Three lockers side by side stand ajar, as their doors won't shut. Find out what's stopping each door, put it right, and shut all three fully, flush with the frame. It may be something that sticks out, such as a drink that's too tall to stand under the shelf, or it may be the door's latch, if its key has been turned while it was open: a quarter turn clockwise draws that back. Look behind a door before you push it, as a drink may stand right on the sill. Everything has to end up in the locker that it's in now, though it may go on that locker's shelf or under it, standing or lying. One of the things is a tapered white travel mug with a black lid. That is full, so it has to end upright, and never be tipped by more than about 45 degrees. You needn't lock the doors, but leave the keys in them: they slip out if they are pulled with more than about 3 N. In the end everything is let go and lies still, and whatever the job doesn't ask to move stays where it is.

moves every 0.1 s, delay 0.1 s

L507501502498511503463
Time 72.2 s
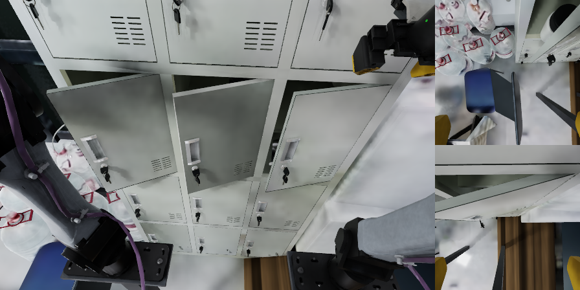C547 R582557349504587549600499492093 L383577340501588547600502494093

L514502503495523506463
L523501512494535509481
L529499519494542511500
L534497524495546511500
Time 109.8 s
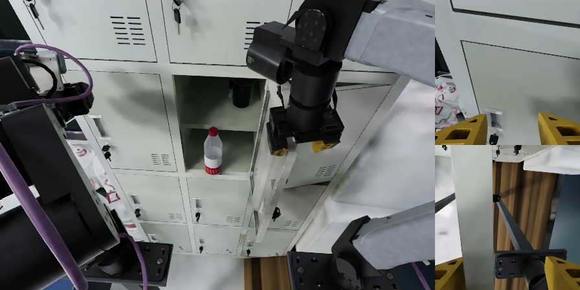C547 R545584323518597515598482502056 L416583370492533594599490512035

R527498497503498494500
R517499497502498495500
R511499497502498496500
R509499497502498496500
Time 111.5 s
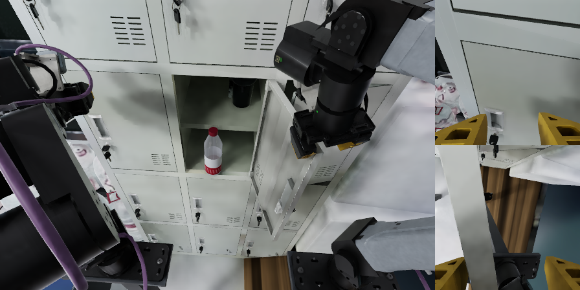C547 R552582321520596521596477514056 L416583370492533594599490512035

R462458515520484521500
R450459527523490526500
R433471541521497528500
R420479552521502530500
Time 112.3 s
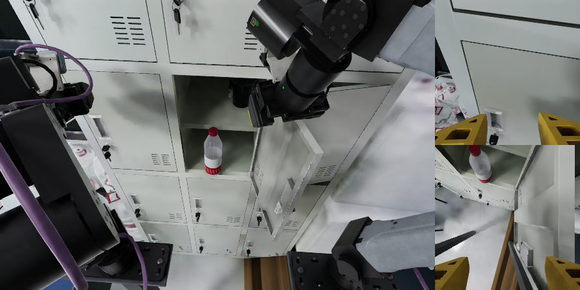C547 R527576338495588547598496518056 L416583370492533594599490512035

R439538566514517515500
R441542567515516514500
R444545565516513512500
R446547565516511512500
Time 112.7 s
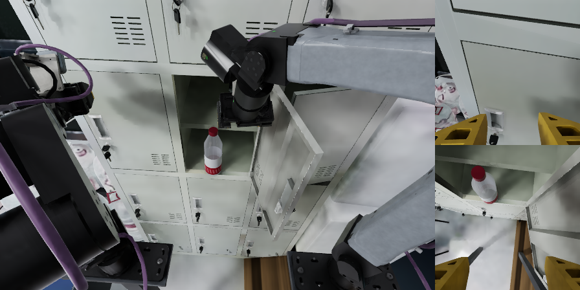C547 R513597356502585552600497502056 L416583370492533594599490512035

R450548563515508511500
R454550562513506510500
R463545557511505509500
R469538555510505508500
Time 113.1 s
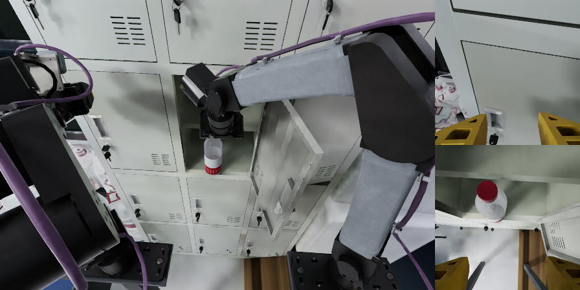C547 R505616367506583555600495497056 L416583370492533594599490512035

R475521549510505509500
R478510542510504509500
R481500530509503508500
R483495524508502508500
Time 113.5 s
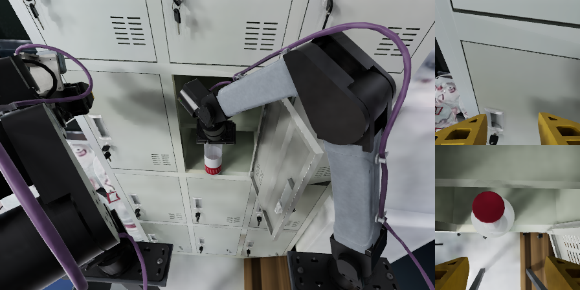C547 R503628376508583556600495493056 L416583370492533594599490512035

R484493520508501507500
R484493519507501507500
R485493519507501507500
R485494518506501507500
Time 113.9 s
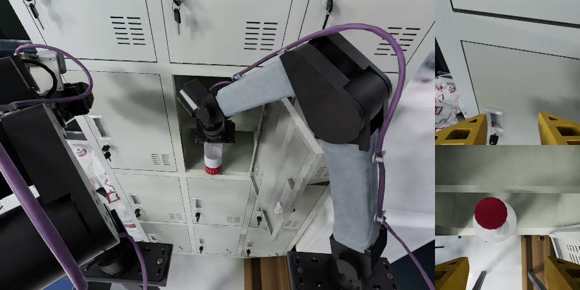C547 R502628377508582557600495493056 L416583370492533594599490512035

R487495516506501506500
R491496511504501505500
R495498507503501503500
R497498504
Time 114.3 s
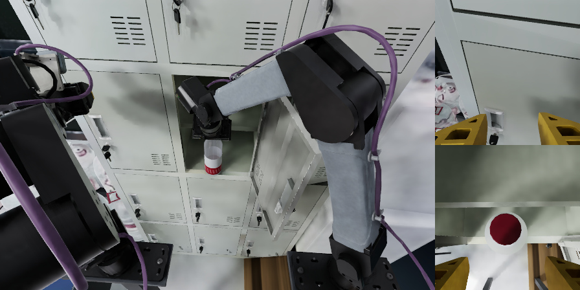C547 R499627381505579561600500492056 L416583370492533594599490512035

R498499502
hold
hold
hold
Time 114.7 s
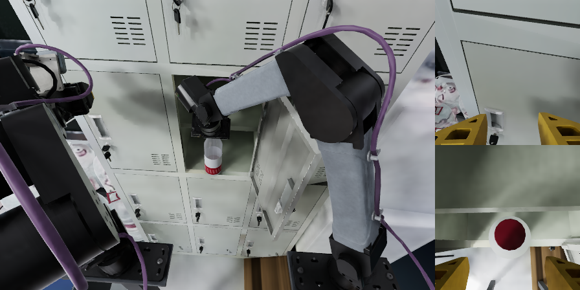C547 R499627382504579562600502492056 L416583370492533594599490512035

hold
hold
R499506506500500501500
R498512513501500503500
R499518517
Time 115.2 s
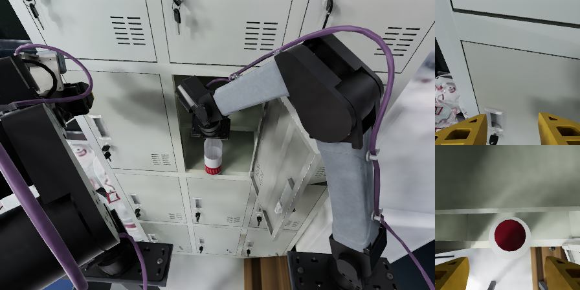C547 R499627382504578562600502491056 L416583370492533594599490512035

R500520516
R499518513500498501500
R498516510499497500500
R496509506499497500500
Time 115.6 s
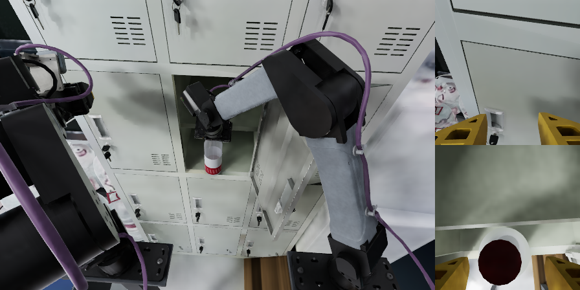C547 R501634387506578562599502488056 L416583370492533594599490512035

R495504503499497501500
R495501501499496501500
R495500500499496501500
R496501499499496501500
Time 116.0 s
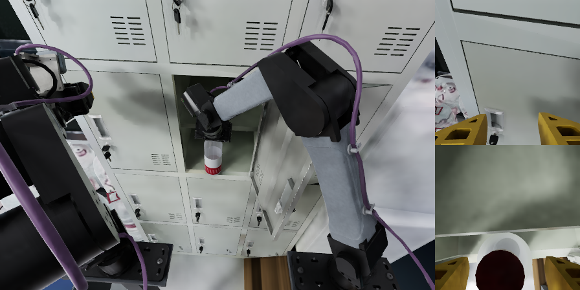C547 R501636388507578562599502487056 L416583370492533594599490512035

R496501499498496501500
R496501499498497501500
R498501498
R498501499
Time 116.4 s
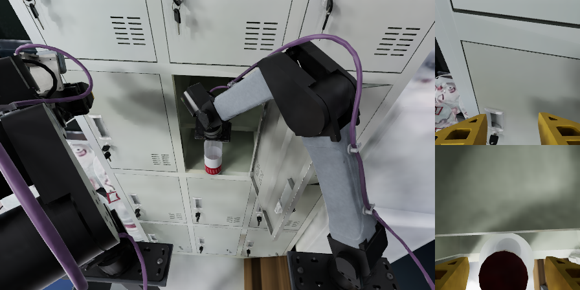C547 R500636388505578562599502489056 L416583370492533594599490512035

hold
hold
hold
hold
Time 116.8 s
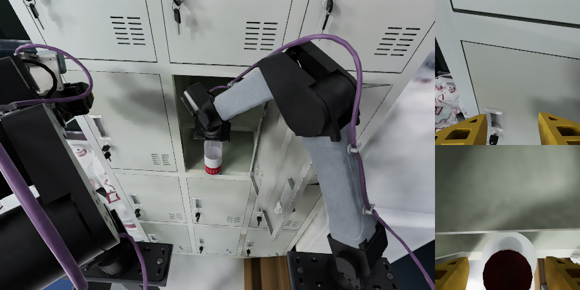C547 R500636388504579561600503491056 L416583370492533594599490512035

hold
R501501499500500499460
R501501499500500499460
R501501499500500499463
R501501499500500499468
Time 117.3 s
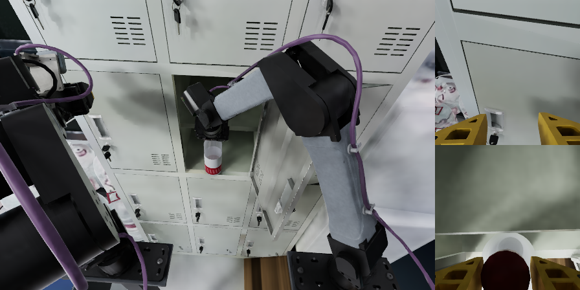C547 R500636388503579561600503491032 L416583370492533594599490512035

R501501499500500499468
R501501499500500499468
R505486503508507500490
R509470508515513500490
R506469500521516498490
R500469490526517498490
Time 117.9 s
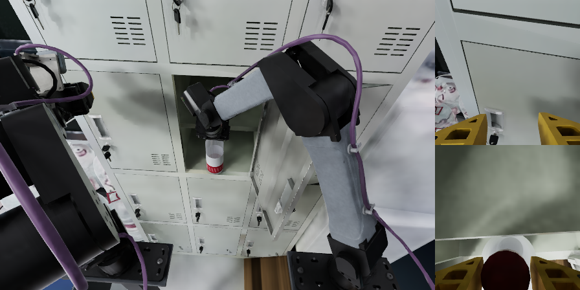C547 R502635390510575565599500484032 L416583370492533594599490512035

R494470483530519498490
R494468484534521498490
R484468494537519500490
R476476499538515500490
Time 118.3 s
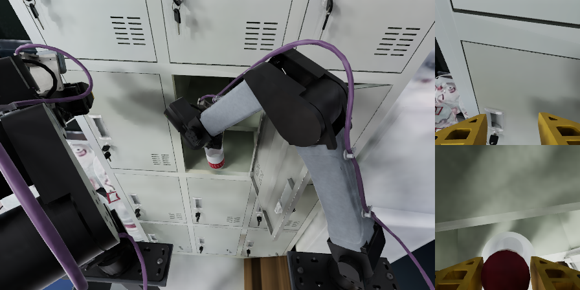C547 R497630384522557579596500473032 L416583370492533594599490512035

R479490500533510499490
R483494501529506500490
R493488503527506500490
R501487503525506500490
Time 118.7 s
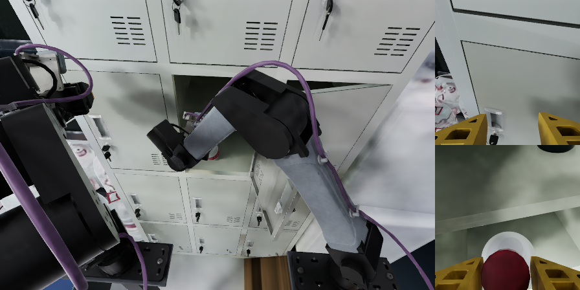C547 R490633384526536589595503471032 L416583370492533594599490512035

R507493498521505497490
R507499494518504496490
R505500492515504497490
R503500493514503498490
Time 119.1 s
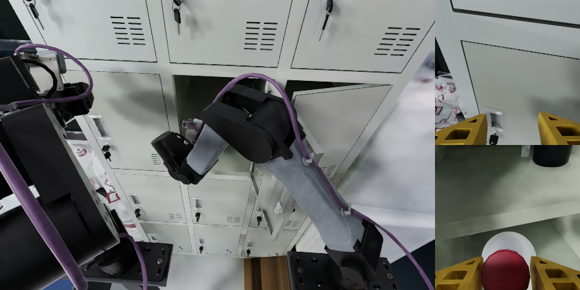C547 R492636385529523593595502470032 L416583370492533594599490512035

R503497493513503499490
R503497493512503500490
R504499493511503500490
R504500492511503500490
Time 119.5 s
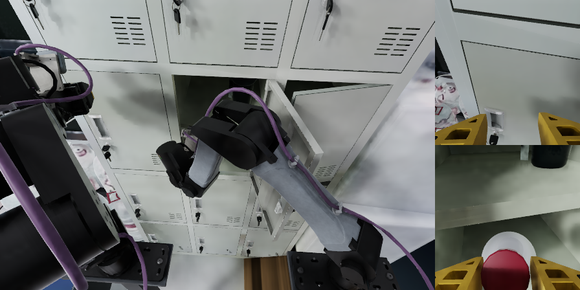C547 R492640385530512595595501470032 L416583370492533594599490512035

R503503492510503500490
R501504493509502501490
R499505494507502502490
R498507494506501502490
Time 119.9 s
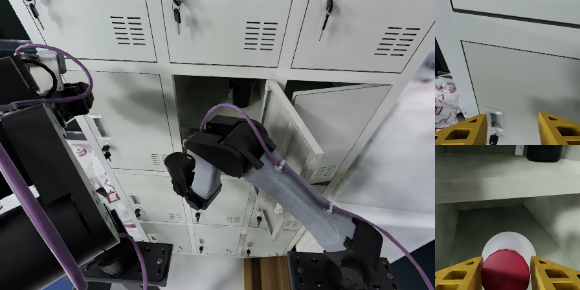C547 R494645384532507595595497469032 L416583370492533594599490512035

R498504495504501502490
R498503494
R498500494
R498500495
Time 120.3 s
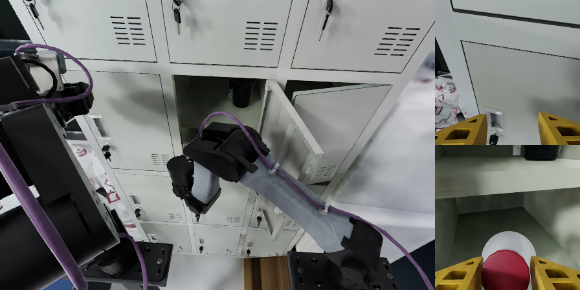C547 R494646384533504594594500467032 L416583370492533594599490512035

R498500495
R498500495
R498500495
R498500496
R499500498
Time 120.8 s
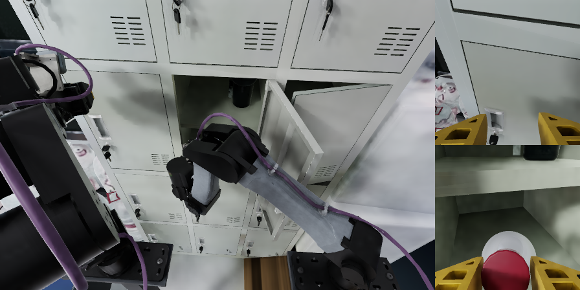C547 R494647383532503595595500468032 L416583370492533594599490512035

hold
hold
hold
R501507498498500501507
R502516495495501501500
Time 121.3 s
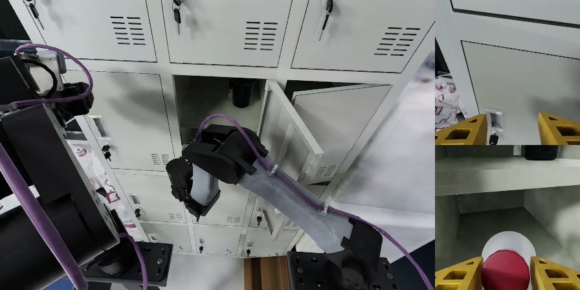C547 R494647382532503595595500468032 L416583370492533594599490512035

R501519492494501501500
R499520490493500499500
R500521489492499499500
R501522490491499499500
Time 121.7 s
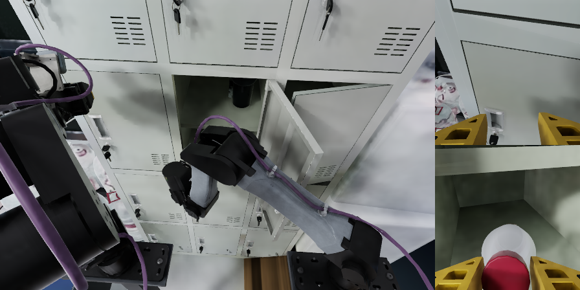C547 R493651380532507594595502467032 L416583370492533594599490512035

R502528493488498500500
R501532496486497501500
R498537504483496502500
R496541512481495503500
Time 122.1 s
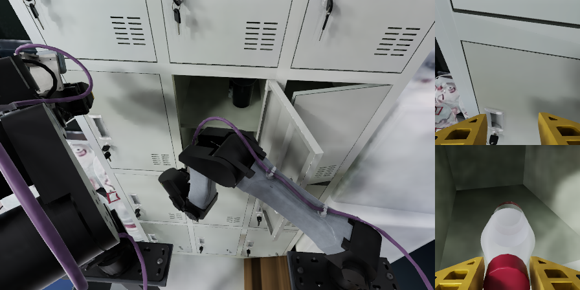C547 R494660377531516594595499468031 L416583370492533594599490512035

R498539524483497504500
R507540531484498504500
R516538533486500501500
R518533532488501500500
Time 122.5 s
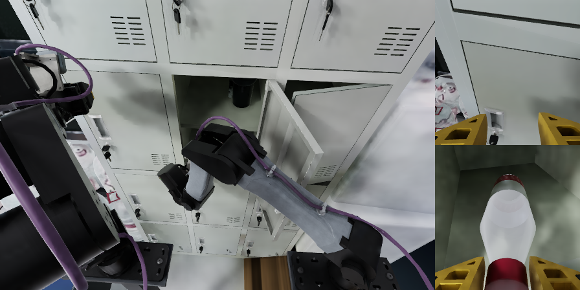C547 R491668384527528592596502471030 L416583370492533594599490512035

R515523530492501499500
R512517528494500499500
R512516522495500498500
R513517519496501498500
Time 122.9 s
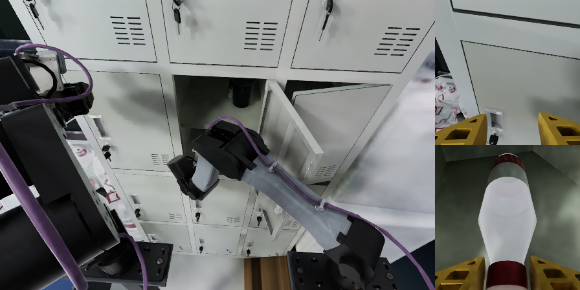C547 R496674394529532590595503468030 L416583370492533594599490512035

R511513512497500498500
R508510507497500498500
R507508504496499498500
R506508503497500499507
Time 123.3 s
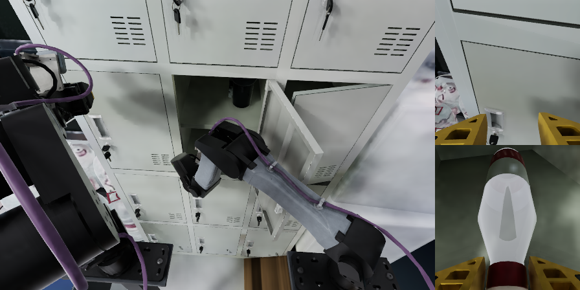C547 R497676397530532590595502467030 L416583370492533594599490512035

R506508503497500499500
R506508503497500499500
R506507503497500499500
R505507501497499499500
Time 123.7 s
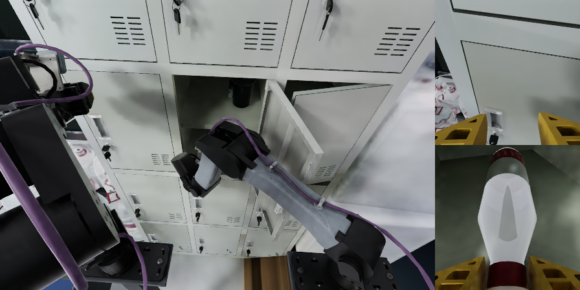C547 R498676398530532590594503467030 L416583370492533594599490512035

R504507499497499498500
R502507498497499498500
R502506497497499498500
R502506497497499498500
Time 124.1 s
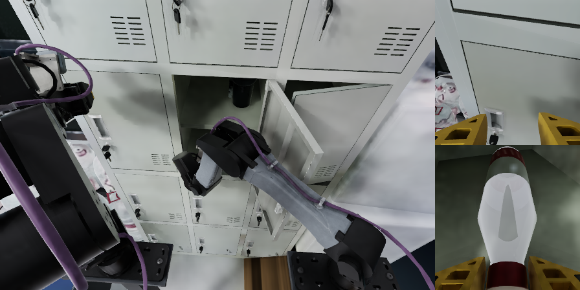C547 R498676398530533589594503467030 L416583370492533594599490512035

R502506497497500498500
R503506497498500498500
R502505498
R502505498
R502505498
R502504498
R502504498
R502503498
R502502499
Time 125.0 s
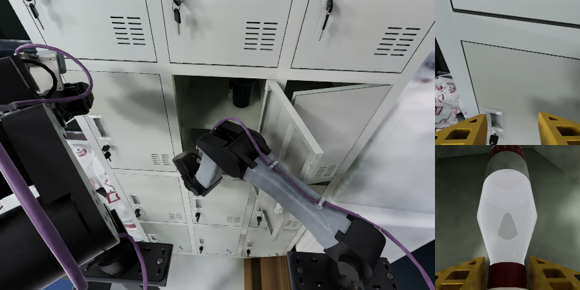C547 R498677398530534589595502467030 L416583370492533594599490512035

hold
hold
R500498500
R500496501
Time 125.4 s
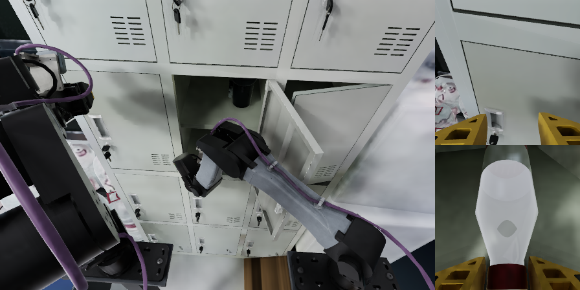C547 R499678397530535589595500468029 L416583370492533594599490512035

R500496501
R500496501
R500501498495500501500
R502507496490499501500
R501505496487499502500
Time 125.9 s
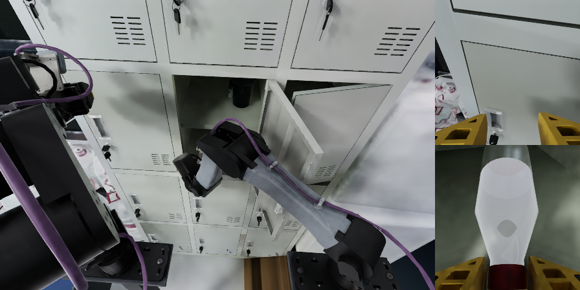C547 R499678397530536588595501468029 L416583370492533594599490512035

R502504495485499501500
R501498498487499502500
R500492501491499502500
R500492501493499502500
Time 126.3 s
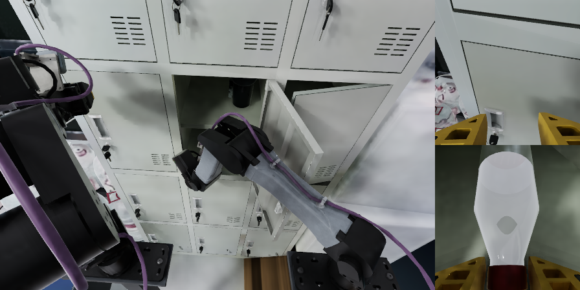C547 R499679397529543585595500468029 L416583370492533594599490512035

R500492501496500501500
R499492501497500502520
R499492501498500501520
R498490502499500502512
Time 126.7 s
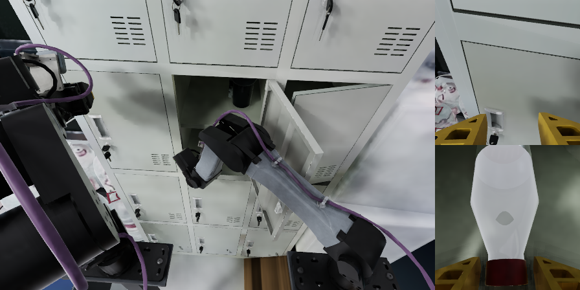C547 R501681395530550582595494469049 L416583370492533594599490512035

R491482506504500505500
R488480507505500505500
R488479508506500505500
R487478509506500505500
